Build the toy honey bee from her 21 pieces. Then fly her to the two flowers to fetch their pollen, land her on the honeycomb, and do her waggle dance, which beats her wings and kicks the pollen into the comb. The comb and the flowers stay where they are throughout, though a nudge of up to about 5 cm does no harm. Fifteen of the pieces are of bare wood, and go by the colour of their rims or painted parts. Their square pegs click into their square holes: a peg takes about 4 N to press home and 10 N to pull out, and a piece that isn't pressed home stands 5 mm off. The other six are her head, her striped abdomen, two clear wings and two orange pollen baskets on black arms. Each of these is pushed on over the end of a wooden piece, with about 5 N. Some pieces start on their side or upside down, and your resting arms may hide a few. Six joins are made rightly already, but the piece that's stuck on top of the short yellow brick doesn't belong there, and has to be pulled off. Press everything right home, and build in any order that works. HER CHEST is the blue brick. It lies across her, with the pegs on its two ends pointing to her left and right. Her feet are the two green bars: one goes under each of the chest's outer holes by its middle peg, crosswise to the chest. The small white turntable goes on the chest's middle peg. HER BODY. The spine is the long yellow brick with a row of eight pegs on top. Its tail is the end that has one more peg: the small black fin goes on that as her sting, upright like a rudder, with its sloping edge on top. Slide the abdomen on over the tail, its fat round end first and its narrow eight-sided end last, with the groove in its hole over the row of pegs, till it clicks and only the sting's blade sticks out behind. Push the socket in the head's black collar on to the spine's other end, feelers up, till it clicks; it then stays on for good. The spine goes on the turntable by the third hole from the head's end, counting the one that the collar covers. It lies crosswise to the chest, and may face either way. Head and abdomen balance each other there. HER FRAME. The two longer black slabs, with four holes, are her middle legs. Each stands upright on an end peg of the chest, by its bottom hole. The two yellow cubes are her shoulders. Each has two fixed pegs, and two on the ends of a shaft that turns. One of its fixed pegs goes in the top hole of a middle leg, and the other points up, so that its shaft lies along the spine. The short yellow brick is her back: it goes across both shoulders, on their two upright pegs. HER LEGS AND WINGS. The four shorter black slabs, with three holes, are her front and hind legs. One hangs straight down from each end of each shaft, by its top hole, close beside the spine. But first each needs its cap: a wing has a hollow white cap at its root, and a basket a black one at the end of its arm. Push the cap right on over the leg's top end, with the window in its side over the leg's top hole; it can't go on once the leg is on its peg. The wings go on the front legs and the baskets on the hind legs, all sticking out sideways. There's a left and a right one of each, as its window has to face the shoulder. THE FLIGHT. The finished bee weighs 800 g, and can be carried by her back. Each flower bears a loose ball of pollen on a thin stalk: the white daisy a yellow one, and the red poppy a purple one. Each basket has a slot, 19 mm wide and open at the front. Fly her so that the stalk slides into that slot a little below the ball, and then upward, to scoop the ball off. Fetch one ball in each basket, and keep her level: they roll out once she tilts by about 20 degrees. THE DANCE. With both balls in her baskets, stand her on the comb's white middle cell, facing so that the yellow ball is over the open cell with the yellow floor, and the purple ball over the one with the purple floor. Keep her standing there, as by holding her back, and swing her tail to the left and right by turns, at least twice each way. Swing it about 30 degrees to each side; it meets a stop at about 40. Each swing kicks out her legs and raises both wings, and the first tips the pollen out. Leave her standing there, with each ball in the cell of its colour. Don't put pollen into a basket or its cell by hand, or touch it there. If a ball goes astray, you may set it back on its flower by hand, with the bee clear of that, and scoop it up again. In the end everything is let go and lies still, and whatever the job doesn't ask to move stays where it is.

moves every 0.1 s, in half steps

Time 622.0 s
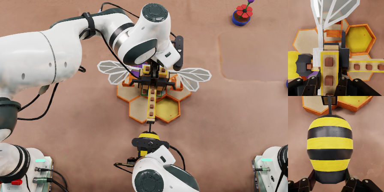C569 R500734274499597526599504489057e604627212 L510713358504600500492500400032e415604292

R484496516 L480504504500506496490
R484496510 L480504504500506498490
R484496506 L482504504500506498490
R484496504502494500490 L482504504500506498490
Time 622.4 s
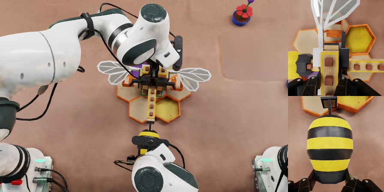C569 R500734275499597526599504488057e603627212 L510713358505600500492500400032e415603292

R484496502502494500490 L482504504500506498490
R486498502 L482504504500506498490
R492500502 L482504504500506498490
R496502502 L482504504500506500490
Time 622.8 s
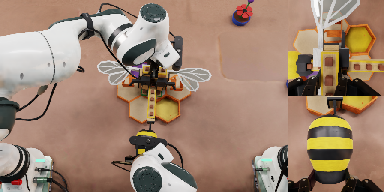C569 R498733275498597526599504490057e603627212 L510713358505600500492500400032e415603292

R500504502 L482504504498506500490
R502504502 L482504504498506500490
R502502502 L482504504498506500490
L482504504498506500490
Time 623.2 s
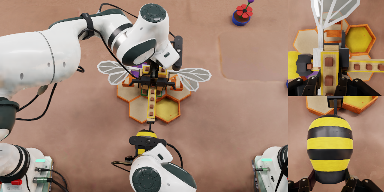C569 R498733275499597526599504491057e602628212 L510713358505600500492500400032e415603292

L482504504498506500490
L482504504498506500490
L482504504498506500490
L482504504498506500490
L482504504498506500490
R502500502 L478504502
R504498500 L474504502500504500490
R506498500 L470504500
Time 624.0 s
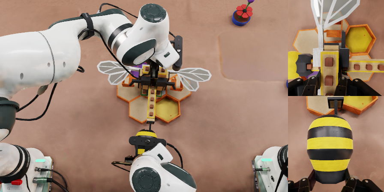C569 R498733276499596527600504491057e602628212 L510713358505600500492500400032e415603292

R508498502 L466504500498502500490
R508498500 L466504500
R508498500 L466502500
R508498500 L468502500
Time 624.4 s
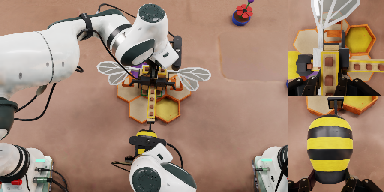C569 R498733276499596527600504491057e602628212 L510713358506600500493500400032e414603292

R508498500 L468502500
R508498500 L468502500
R508498500 L468502500
R508498500 L468502500
R508498500 L468502500
R508498502 L468502500
R508498502 L468502500
R504498500 L468502500
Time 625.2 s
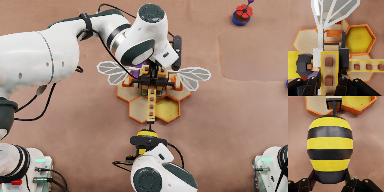C569 R499733276499596527600504491057e603627212 L509713358506600500493500400032e414603292

L468502500
L468502500
L468502500
L468502500
L470502500
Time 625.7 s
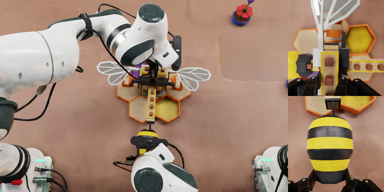C569 R499733276499596527599504491057e603627212 L509713358506600500493500400032e414603292

R500500500 L476500500500502502514
R502502500 L480498500500502504512
L486496500500502506512
R504502500500498500490 L488496500500500506506
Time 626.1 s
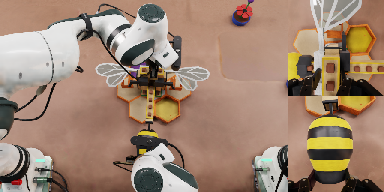C569 R499733276499596527599504491057e603627212 L509713358506600500493500400044e414603292

R504502498 L486494500500502508500
R506502498500496500490 L482494500500502510500
R508504496 L478492502500502512500
R510504496500492500490 L476492502500502512500
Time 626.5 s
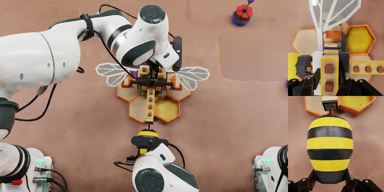C569 R500733276498596528599504491057e604627212 L510714357505600500493500400044e415603292

R508502496498494500490 L476492504500502512500
R506502496498494500490 L476490504500502512500
R504500498498494500490 L476490504502502512500
R502500498498494500490 L476490506502502510500
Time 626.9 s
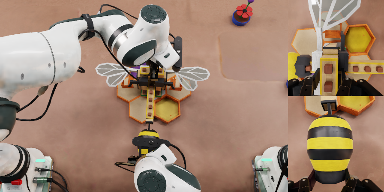C569 R500733276498596528600505492057e605627211 L509714357504600499493500400044e415603292

R502500498496494500490 L476490506502502510500
R502500496 L480492506502502508500
R502500494 L484492506
R500500492 L490494504
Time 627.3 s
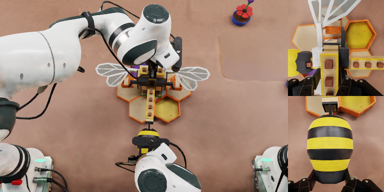C569 R500733276498596529600504494057e605627211 L507713357500600500493500400044e415603292

R500500492 L492496502
R500502492 L494498500
R500502492 L496498498
R500502494 L498498496
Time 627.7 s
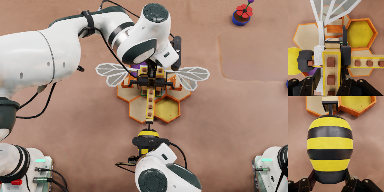C569 R501733276498596528600504494057e605627211 L507713358499600501493500400044e415603292

R500500494 L500498494
R500500496 L500498494
L498498496
L498498498
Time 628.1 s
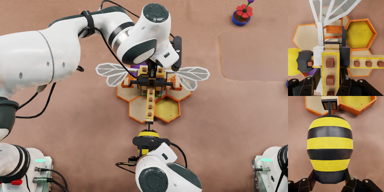C569 R501733275497596526600505494057e605626212 L507713358500600500493500400044e415603292

L496500498
L496500498
L496502498
L496502498
L496502498
hold
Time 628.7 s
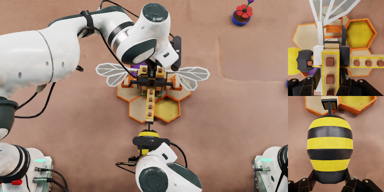C569 R501733275497596526600505494057e605626212 L507713358500600500493500400044e414603292

hold
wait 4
L504504500
L504508498
L504508498
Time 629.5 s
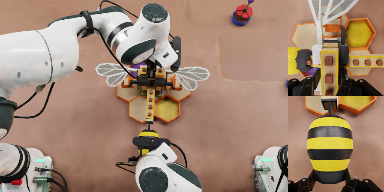C569 R501733275497596526600505494057e605626212 L506713357500600500493500400044e414603292

L504506500
L504504502500500500460
L506504504502500500460
L506504504502500500460
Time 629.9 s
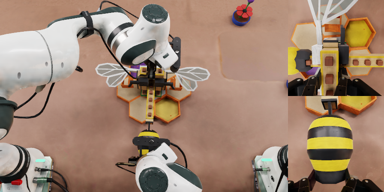C569 R501733275497596526600505494057e605626212 L506713357499600500492500400032e414603292

L506504502500500500468
L506504502500500500468
L506504502500500500468
L506504502
L506504502
L506504502
L506504502
L506504502
L506504502
L506504502
L506504502
L504504502
L504504502
L504504502
L504504502
R498504508502500494490 L504504502
R498508512504502490490 L504504502
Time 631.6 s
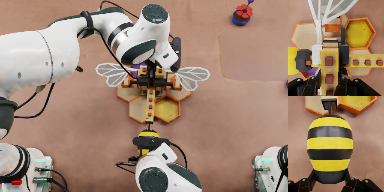C569 R501734275497596526600504494057e605626212 L506713357499600500492500400032e414603292

R500508518504500490490 L504504502
R498504520504500490490 L504504502
R498498520502500492490 L504504502
R498496518502500492490 L504504502
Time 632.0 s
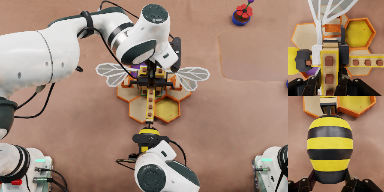C569 R501735279499596528600503493057e603627212 L506713357499600500492500400032e414603292

R498494514500498492490 L504504502
R498494512500498492490 L504504502
R498494510500498492490 L504504502
R498494508500500494490 L504504502
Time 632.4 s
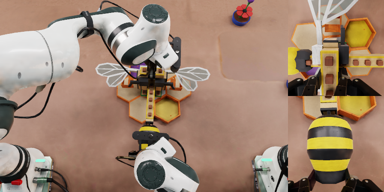C569 R501735281499596528600503493057e602627213 L506713357499600500492500400032e414603292

R498494506500500494490 L504504502
R498494504500498494490 L504504502
R498494504500498494490 L504504502
R498494504500498494490 L504504502
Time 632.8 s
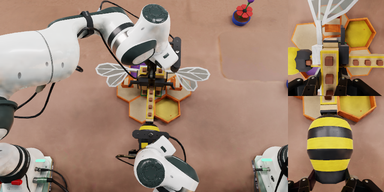C569 R501735282500596528600502493057e602627213 L506713357499600500492500400032e414603292

R498494504500498494490 L504504502
R498494504500498494490 L504504502
R498494504 L504504502
R498494504 L504504502
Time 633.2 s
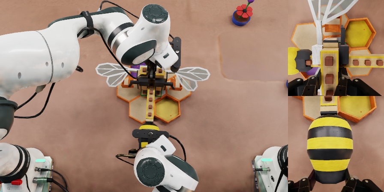C569 R501735283500596528600502493057e601627213 L506713357499600500492500400032e414603292

R498494506 L504504502
R498494510 L504504502
R500494512 L504504502
R500494516 L504504502
R500494522 L504504502
R500494526 L504504502
R500494526 L504504502
R500494524 L502504500
R500494524 L502504500
R500494524 L502504500
R500494524 L502504500
R500494524 L502504500
R500494524 L502504500
R500494524 L502504500
R500496514 L502504500
R500496506500500498490 L502504500
R500498500 L502504500
R500498496 L502504500
R500500490 L502504500
R498494490 L502504500
R496488492500502494490 L502504500
R494486492 L502504500
R496486494 L502504500
R496488496 L502504500
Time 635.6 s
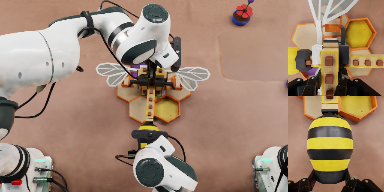C569 R501735282500596527600502494057e601628213 L507713357500600500492500400032e414603292

R498488498 L502504500
R500488500 L502504500
R500488500 L502504500
R498488502 L502504500
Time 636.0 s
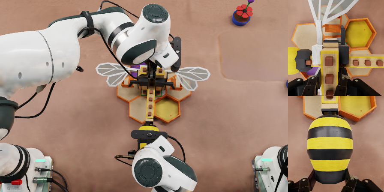C569 R501735281501596527600501494057e601627213 L507713357500600500492500400032e414603292

R498492502 L502504500
R498496502 L502504500
L502504500
L502504500
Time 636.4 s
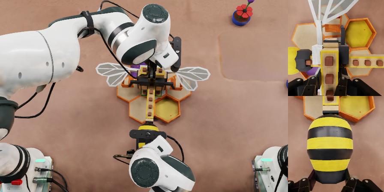C569 R500733282503596527600499493057e600628214 L507713357500600500492500400032e414603292

L502504500
L502504500
L502504500
L502504500
L502504500
R502500498 L502504500
R502500500 L502504500
R502500502 L502504500
L502504500
R502500504 L502504500
R502500506 L502504500
R502500508 L502504500
R502500510 L502504500
R502500512 L502504500
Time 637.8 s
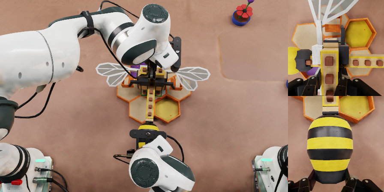C569 R500734282503596528600499493057e600628213 L507713357499600500492500400032e414603292

R502500512 L502504500
R502500514 L502504500
R502500514 L502504500
R502500516 L502504500
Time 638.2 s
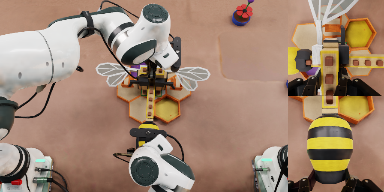C569 R501734283503596528600499492057e600628214 L507713357499600500492500400032e414603292

R504500518 L502504500
R504500520
R504500522
R502500520 L502504500
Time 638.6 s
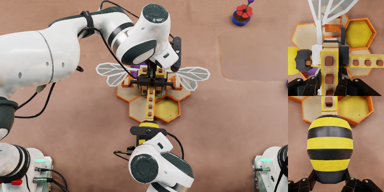C569 R501734285503596528600499491057e599628214 L507713357499600500492500400032e414603292

R502500516 L502504500
R502500512 L502504500
R502500510498494502490 L502504500
R502500508498494502490 L502504500
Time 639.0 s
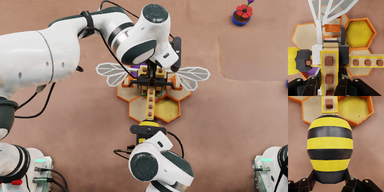C569 R501734286503596528600499491057e599628214 L507713357499600500492500400032e414603292

R502500508 L502504500
R502500506 L502504500
L502504500
R500502496 L502504500
